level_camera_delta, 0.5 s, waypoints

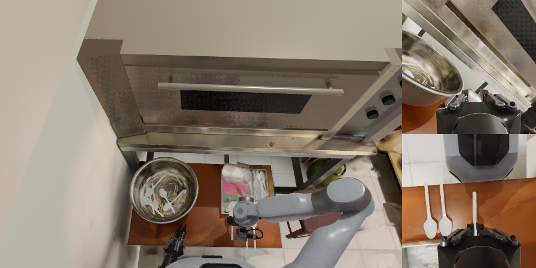R 181 1245 219, -6 100 4, -100 -6 7, 6. L -49 1128 188, 33 12 94, 69 -70 -16, 24. Camera 1316, 2 87 50, 100 -2 0

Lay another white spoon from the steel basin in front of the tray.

R531529473500494495494 L500498501525508568501
